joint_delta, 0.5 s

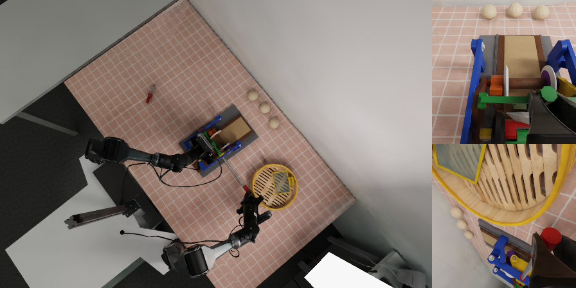R joints -18 109 -69 54 48 30, 436 -311 92, 47 47 -75, -86 4 -51, 18. L joints -49 120 -92 57 42 -82, 442 -25 127, 76 -3 -64, -5 -100 -1, 15. Camera 341 -178 1400, 9 11 -99, 78 -63 0

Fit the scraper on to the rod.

R500500500500500500482 L503506513521485472485
